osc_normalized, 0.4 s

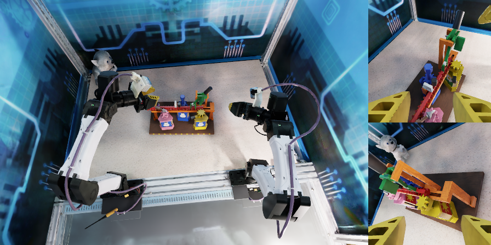R 250 -231 260, 68 60 -42, 26 -73 -63, 49. L 289 99 339, 38 -83 -41, -92 -40 -3, 37. Camera -185 9 982, 46 -2 -89, -9 -100 -2

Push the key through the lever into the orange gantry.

[0.000, 0.000, 0.000, 0.000, 0.000, 0.000, -0.05, -0.003, 0.014, 0.002, -0.008, -0.002, 0.009, 0.19]
